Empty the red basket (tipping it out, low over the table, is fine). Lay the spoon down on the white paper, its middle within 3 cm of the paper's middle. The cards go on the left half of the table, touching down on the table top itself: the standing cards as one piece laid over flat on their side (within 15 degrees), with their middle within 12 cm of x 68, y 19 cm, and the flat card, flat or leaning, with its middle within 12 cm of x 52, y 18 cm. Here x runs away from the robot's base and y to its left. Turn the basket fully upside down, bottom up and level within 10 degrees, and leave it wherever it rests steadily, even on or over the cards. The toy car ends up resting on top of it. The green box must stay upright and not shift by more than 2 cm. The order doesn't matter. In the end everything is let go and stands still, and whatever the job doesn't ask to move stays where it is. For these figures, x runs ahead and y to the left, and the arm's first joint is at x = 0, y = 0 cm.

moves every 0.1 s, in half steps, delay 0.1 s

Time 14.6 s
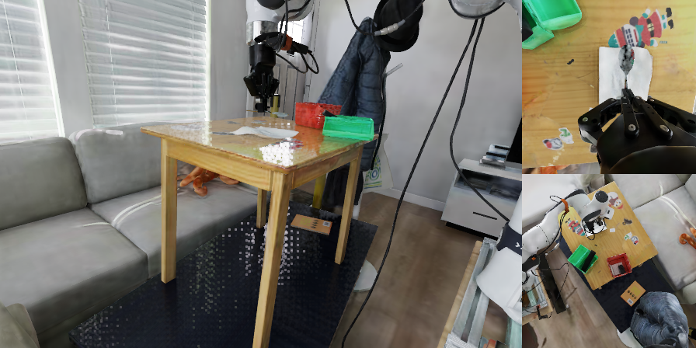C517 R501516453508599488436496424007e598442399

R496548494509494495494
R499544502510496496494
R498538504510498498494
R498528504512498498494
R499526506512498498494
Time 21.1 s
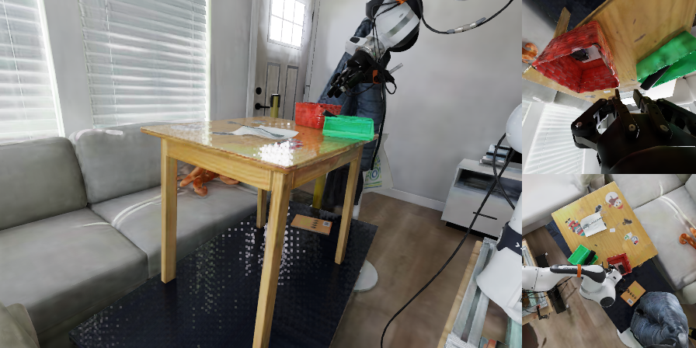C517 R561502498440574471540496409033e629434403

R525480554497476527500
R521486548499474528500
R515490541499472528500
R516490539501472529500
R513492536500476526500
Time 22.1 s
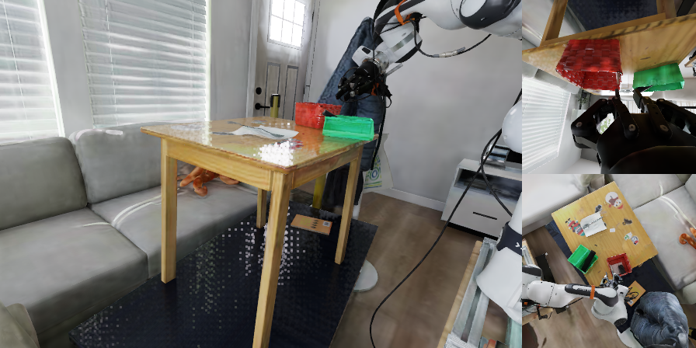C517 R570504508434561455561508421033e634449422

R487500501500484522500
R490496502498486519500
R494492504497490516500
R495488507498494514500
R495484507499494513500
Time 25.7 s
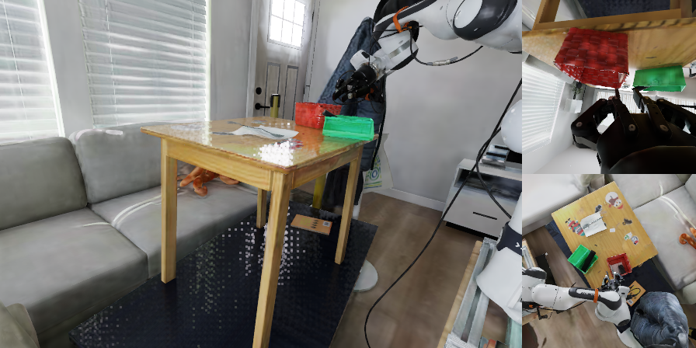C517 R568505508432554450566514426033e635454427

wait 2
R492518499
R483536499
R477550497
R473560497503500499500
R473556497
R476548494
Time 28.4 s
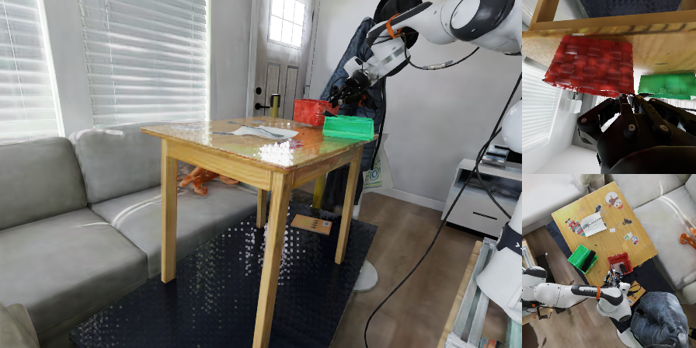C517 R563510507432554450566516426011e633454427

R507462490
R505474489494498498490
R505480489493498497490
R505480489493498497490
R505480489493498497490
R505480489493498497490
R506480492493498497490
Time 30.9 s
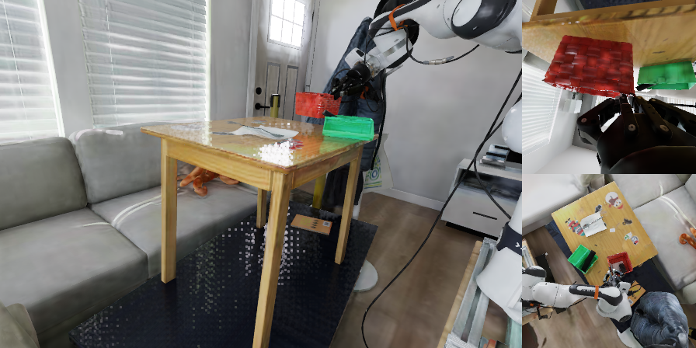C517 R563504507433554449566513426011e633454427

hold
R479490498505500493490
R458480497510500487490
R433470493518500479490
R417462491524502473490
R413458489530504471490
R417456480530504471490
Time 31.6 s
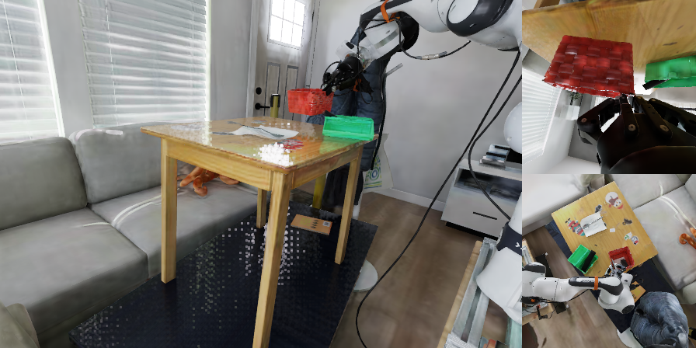C517 R553500505439562452569512428011e628452425

R423458476530504471490
R429462474530504471490
R453476482522506479490
R454480476522506479490
R453482471524506480490
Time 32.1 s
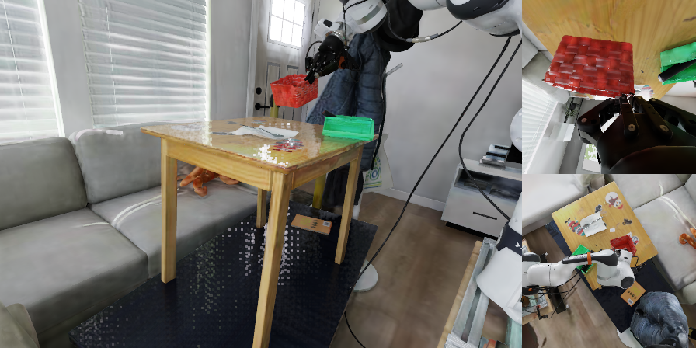C517 R538492500451578462571511430011e619446418

R444482463527506477490
R455486463521504481490
R456488451522506479490
R461490444522506479490
R458492436525508478490
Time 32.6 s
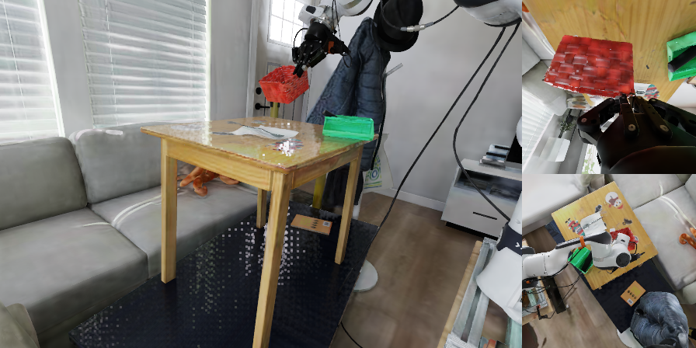C517 R527488494461588472572510431011e614442411

R467494445520506483490
R473498436520508484490
R480502429519512486490
R480506420520514484490
R489508430516512487490
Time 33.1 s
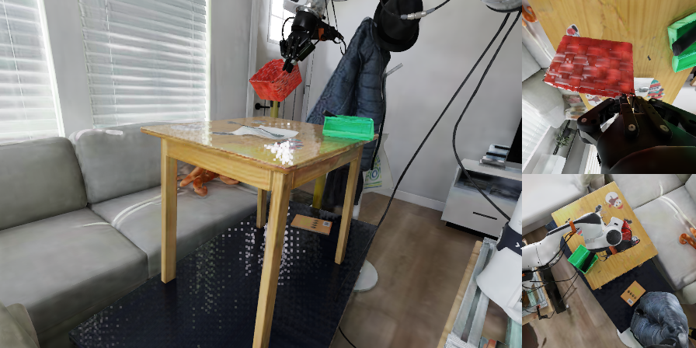C517 R517486483470594482570508429011e611437402

R492508423516512487490
R495510420516514487490
R496512412517518486490
R499512426515514489490
R503512423515516489490
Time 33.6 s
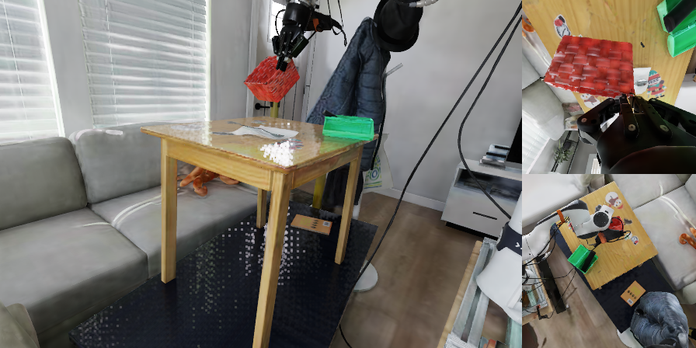C517 R512486468478597489565506424011e612432392

R506514420515516489490
R505516413515518489490
R505516426515516491490
R509516423515516491490
R511518422515518489490
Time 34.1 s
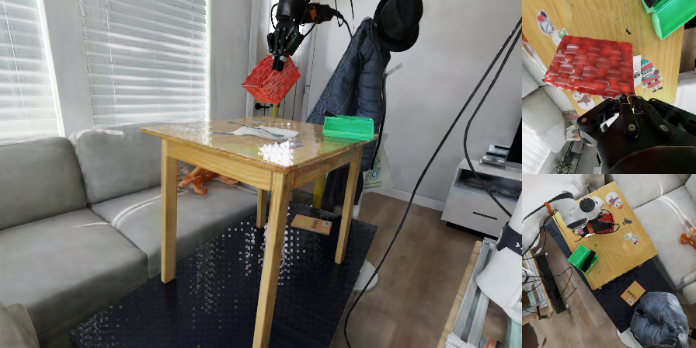C517 R509487453485599495558505419011e614429383

R513520414515520489490
R513516429515516491490
R518518427515516491490
R525520426515518489490
R531524418514520487490
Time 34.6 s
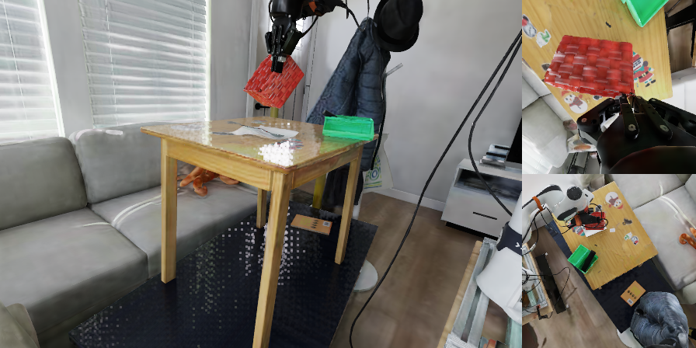C517 R508489438492600500550504413011e616427376

R529522432514516488490
R546526433514514488490
R561530435512514488490
R574534429510514487490
R568528442511510489490
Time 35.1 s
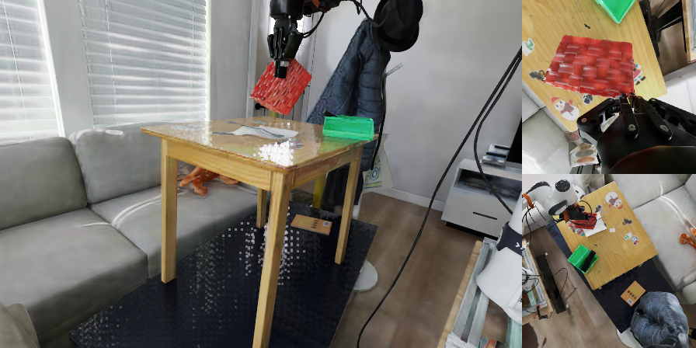C517 R511493425500600504541504409011e619425370

R573530442511510489490
R578534440510510491490
R585538434510510491490
R574534444508508492490
R573536440507508494490
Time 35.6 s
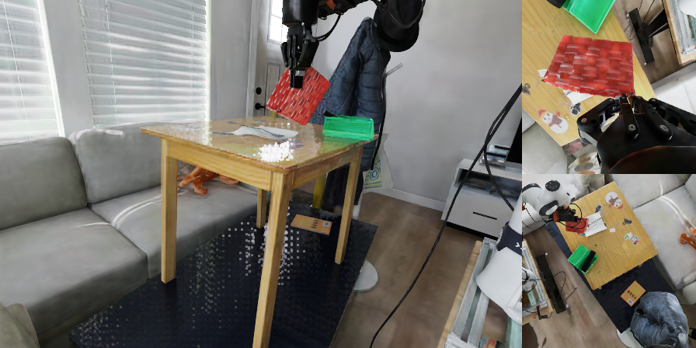C517 R520498414507600506535503406011e625424362

R575540436507510494490
R578544429505510493490
R567538440504508495490
R557542444507508483490
R547546446509508473490
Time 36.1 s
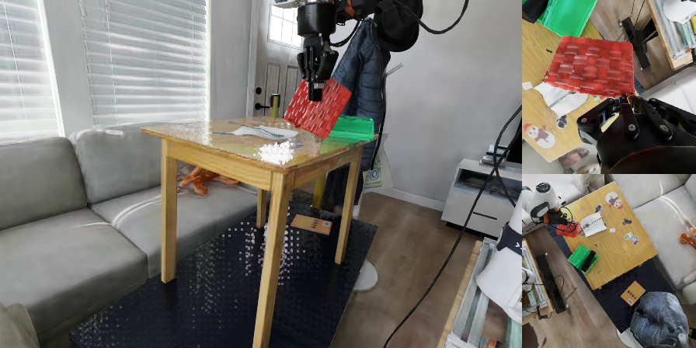C517 R529503403513599508531503405011e631424355

R520542458510504461490
R494534478512502451490
R470526494511500448490
R451520503509500449490
R443520506505502448490
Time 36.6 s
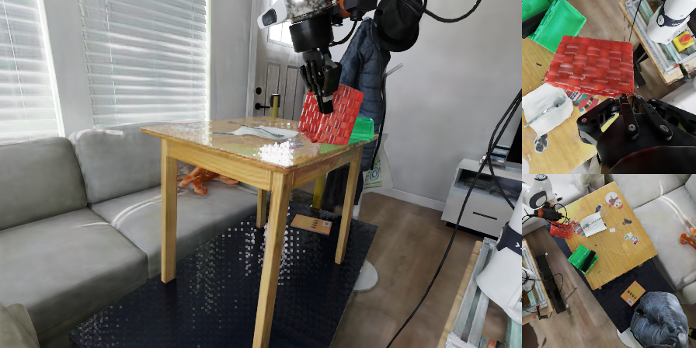C517 R533508395538591515530503405011e622425360

R442518503505502448490
R442516499506502446490
R443516495506502446490
R450514494506502446490
R455514494506502444490
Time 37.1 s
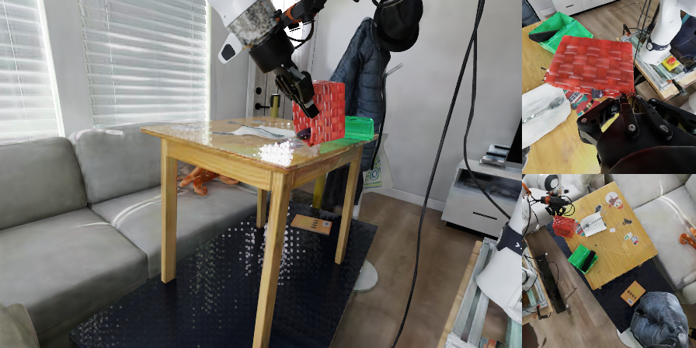C517 R527510396567572519529498404011e595436379

R478510500508502447490
R499508502508502447490
R534484506507502459490
R561458511504500469490
R553454509504500485490
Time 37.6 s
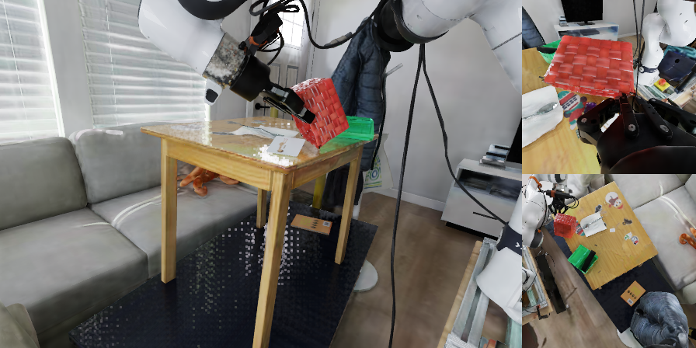C517 R527512396587545520527492404011e575453383

R535460509503498493490
R525474507
R522486505
R520492504
R520494504
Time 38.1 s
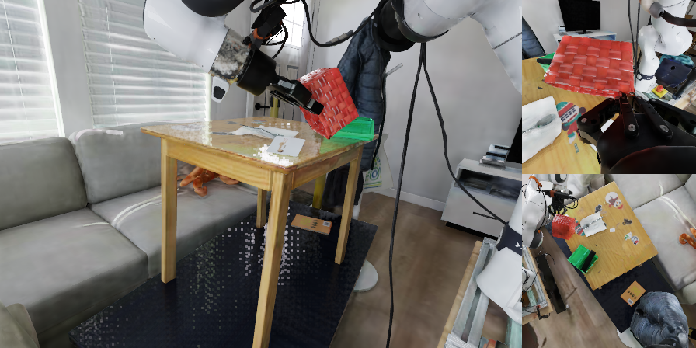C517 R530507397589541520525493403011e575453383

R520494504
R520494504
R520494504
R520492504
R518494503
R515496504
R512500503
R510502502
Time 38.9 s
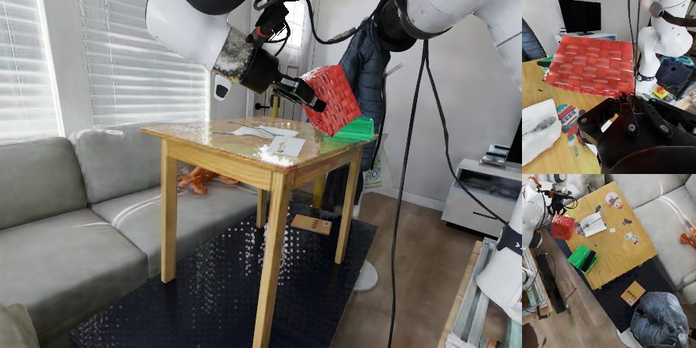C517 R531506397589540521525493403011e576452383

R509504504
R507504503
R507504503
R507504503
R507504503
R507504503
R507504503
R506504502
R504504502
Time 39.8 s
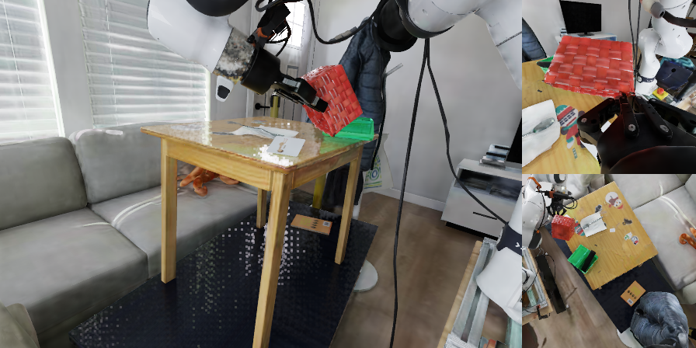C517 R532506397590539521526493404011e577451382

R501504503
R499504502
R497504501
R496506500
R496506500
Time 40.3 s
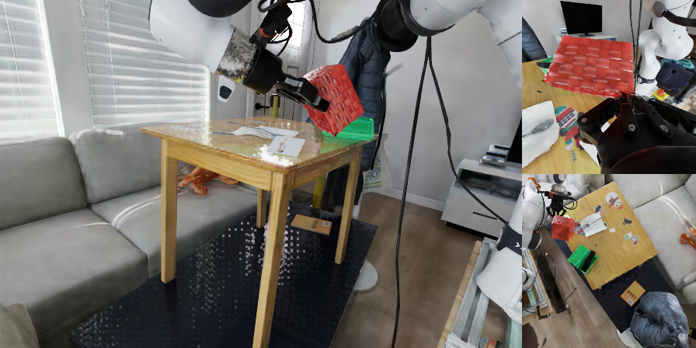C517 R533506397590539521526492404011e577450382

R478500510499490502490
R460492522499480502490
R435484535500468500490
R413480537500460500490
R415486525500466500490
R411492525499466497490
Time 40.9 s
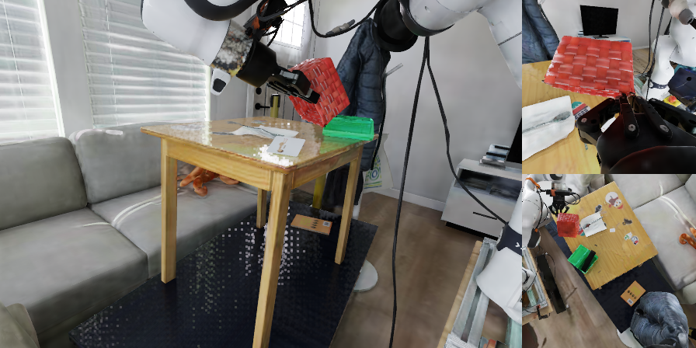C517 R527502404585538536542493409011e576451380

R407498534499466497490
R417504532497470497490
R413512537497468497490
R408516541499466497490
R420516535499470497490
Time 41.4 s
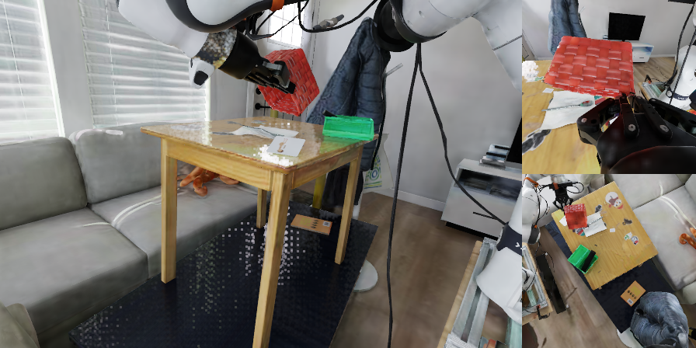C517 R514498411575536556562492422011e572454376

R417518536501470498490
R411518540501468498490
R414518539501468498490
R412520543501466498490
R409522546501466498490
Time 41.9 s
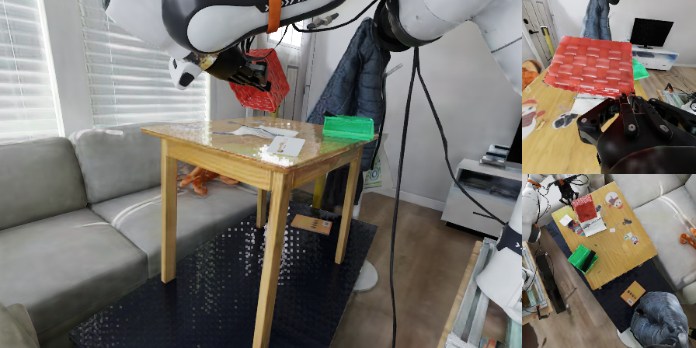C517 R501498420562534571577491437011e571456375

R414522544503466499490
R414522548503464497490
R415524551505462498490
R426524547505466498490
R433526556505462498490
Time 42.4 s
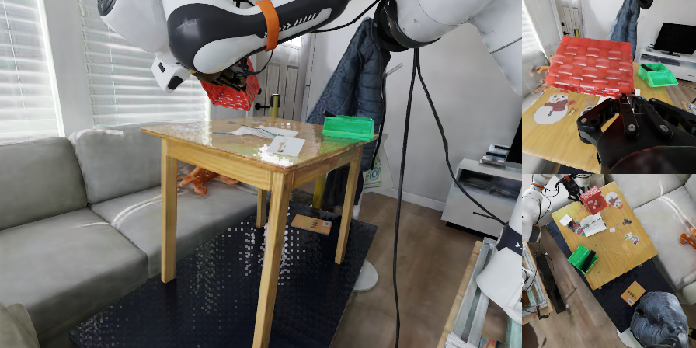C517 R486500430544532584589491456011e571457376

R434524563505456498490
R453518549505464498490
R468526549505462498490
R474536552507458499490
R481552550509456499490
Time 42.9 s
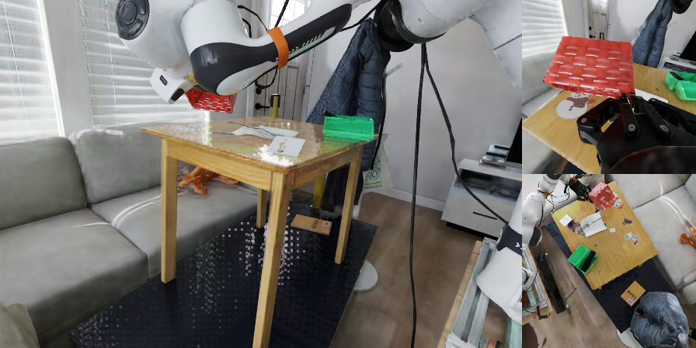C517 R476504440524530592597490478011e574454380

R493562547509460499490
R501560529507472503490
R502554512506480507490
R498542495505488509490
R492534488505492509490
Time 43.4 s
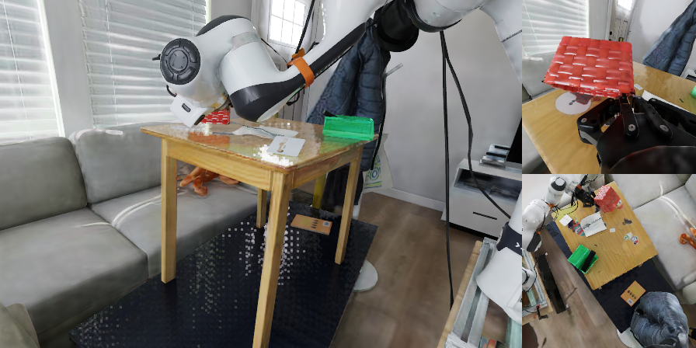C517 R475514449507525596599486496011e580449384

R490524487504496510490
R487516490502496512490
R487514490500498511540
R485512489500498511540
R485512489500498511540
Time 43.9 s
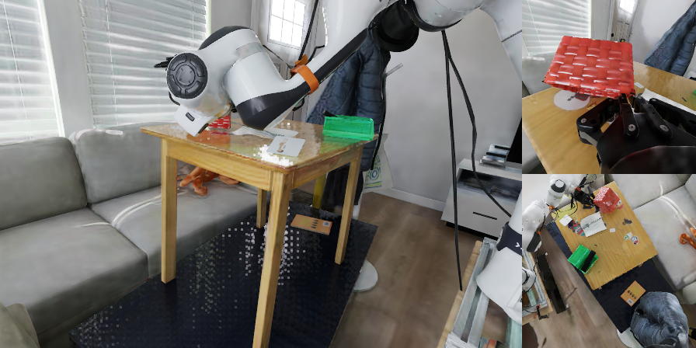C517 R476517449506524597599486498017e580449385

R485512489500498511540
R485512489500498511536
R485510489500498511527
R486510492501498509518
R489506495500498504510
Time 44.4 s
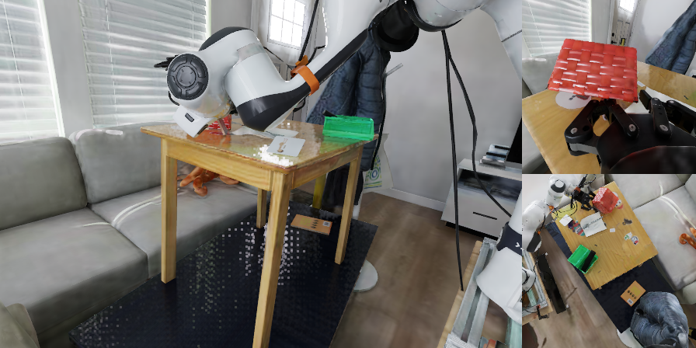C517 R475517448505524597599488498061e580449385

R490506498
R492506499
R492506499
R493504497
R493504497
R493504497
R493504497
R493504497
R490514483491500505500
R491526470483500504500
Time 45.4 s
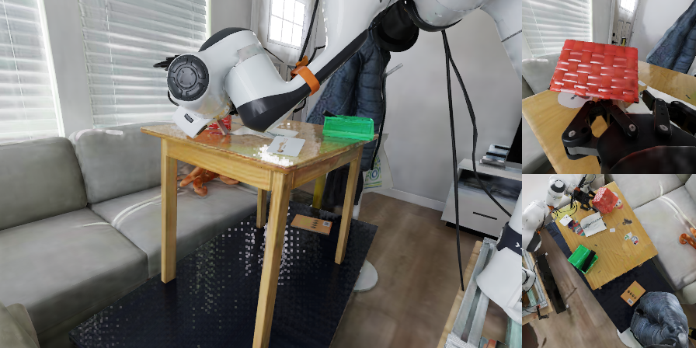C517 R475518448503524597599490499067e580449384

R492534457474502504500
R497540446470504505500
R497536442471504503500
R497530440472504503500
R497526440475504502500
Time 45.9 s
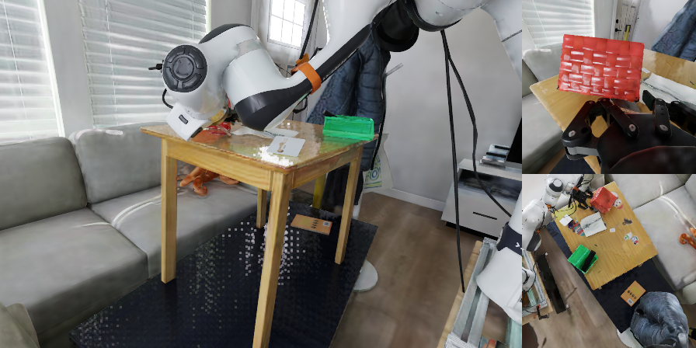C517 R473524440501535594600492502067e580449384

R497522440478504501500
R496516438480504502500
R495512435481504503500
R494496437477506503500
R495480441473506502500
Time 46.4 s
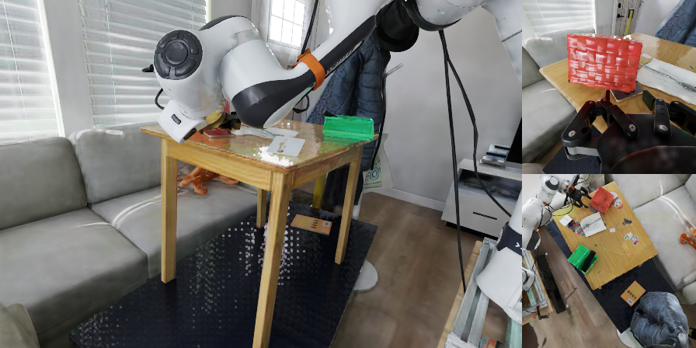C517 R472528429501544590600493503067e580448382

R496452453462506501500
R499430462454504502500
R500440478463500500500
R501458492475500498500
R503486497485498496500
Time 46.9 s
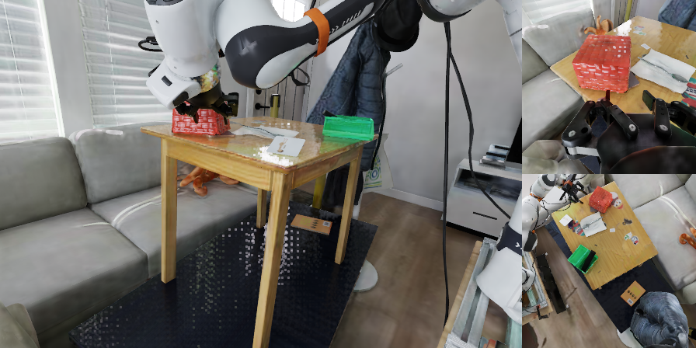C517 R471519421501559581600497501067e583444381

R502508494487498495500
R501512492489498495500
R502512494489498495500
R502512494489500495500
R502510494489500495500
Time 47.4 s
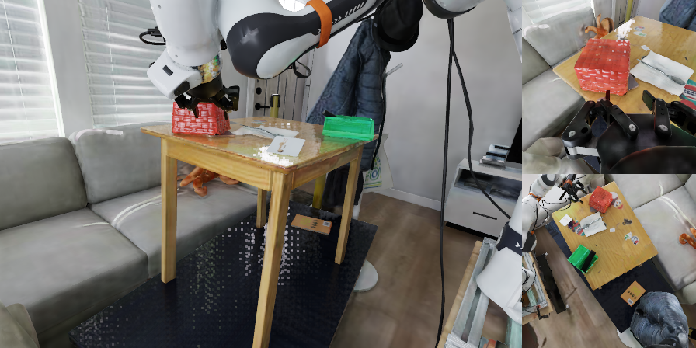C517 R471517421500560580600498501067e585443381

R502510494490500493500
R502510494490500493500
R502510494490500493500
R502510494490500493500
R502510494490500493500
R502508496491500496500
R498504499493500497500
hold
R496502500
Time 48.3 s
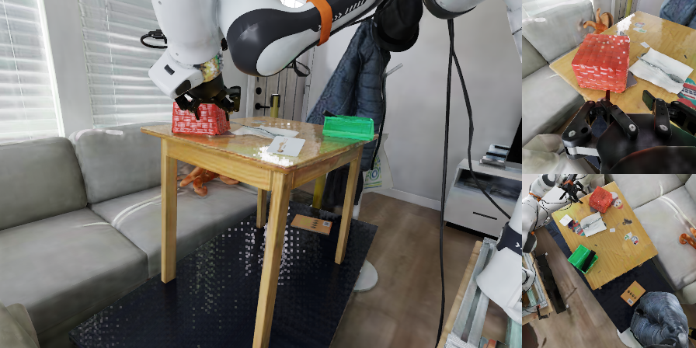C517 R472518421501563578600496502067e585443382

R494502498
R494502498
R494502498
R496502500
R496502500
R496500500
R496500500
R496500500
R514502497489496500522
R535502495479494498522
R561500495467488497519
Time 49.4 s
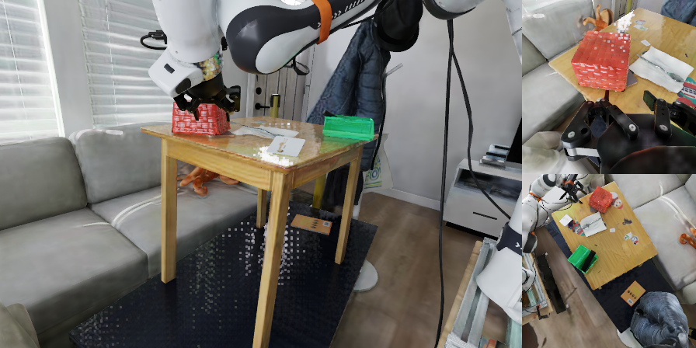C517 R472519420501566575600495503074e586442382

R587494496461486494510
R608486496459484495500
R620484495461482494500
R625488492461482494500
R628492490462482492500
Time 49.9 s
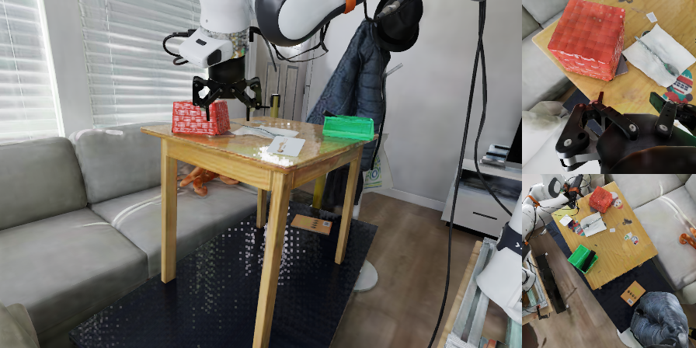C517 R483520418498587550599494513088e600434383

R626496491464482493500
R623496492463484495500
R595498497477488497500
R587496500482490497500
R580500497482490497500
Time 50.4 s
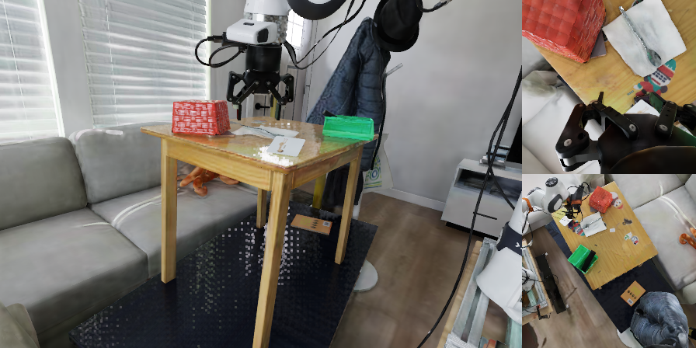C517 R500519416498597523597496525088e614427372

R575500497479490498500
R565498501486494498500
R560496502488494497500
R555498498491496496500
R554498495492496494500
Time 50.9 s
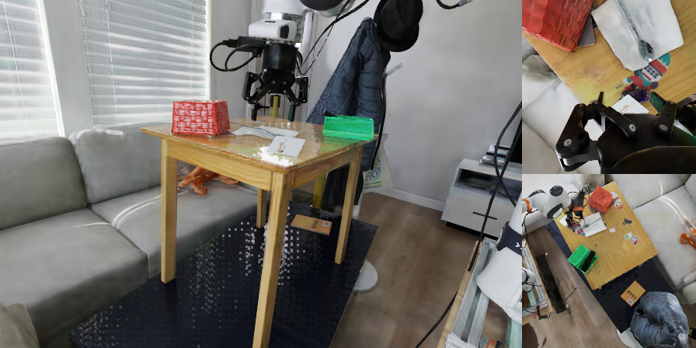C517 R507520415497600509595500531088e618425367

R554496497492496494500
R552496496492496494500
R549496497492498494500
R549496497492498494500
R545496495493498495500
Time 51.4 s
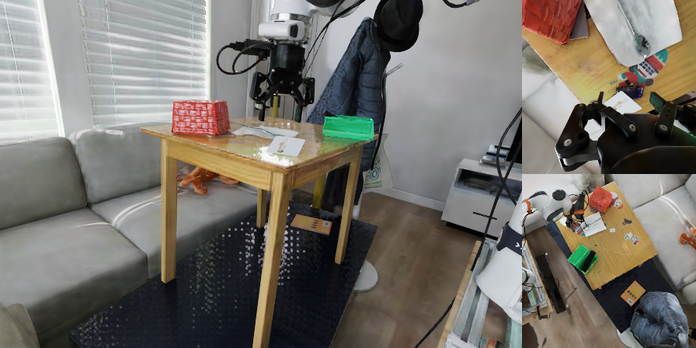C517 R512520415497600502594502533088e620425365

R540496498496498494500
R534496497
R530496495
R528496495
R528496497
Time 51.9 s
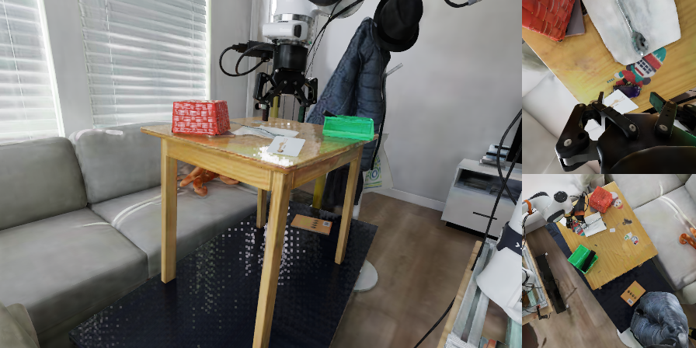C517 R514520415498600500594502534088e620425365

R528496497
R525496498
R522496499
R520496498
R520498500
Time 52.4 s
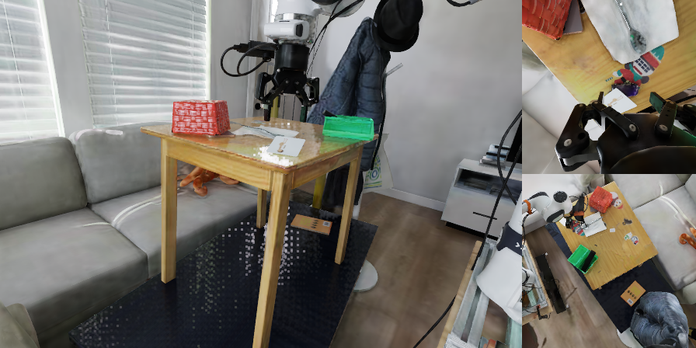C517 R515520415499600500594501535088e620425364

R520498500
R515498500
R513498499
R512498498
R512498498
